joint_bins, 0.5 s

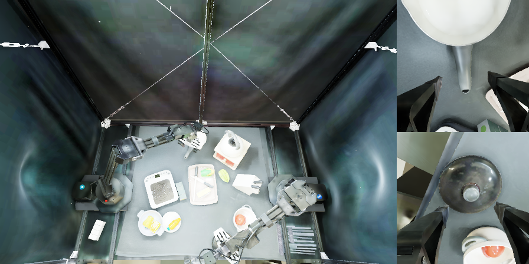R joints 34 21 2 0 66 5, -249 -113 73, 0 1 -100, 86 51 0, 59. L joints 31 29 -8 0 69 -31, 241 67 65, 0 0 -100, -48 -88 0, 59. Camera -248 43 1250, 45 -2 -89, 0 -100 3

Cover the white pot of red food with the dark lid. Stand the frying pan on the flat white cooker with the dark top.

127 139 140 129 105 127 170 129 137 126 127 122 126 173
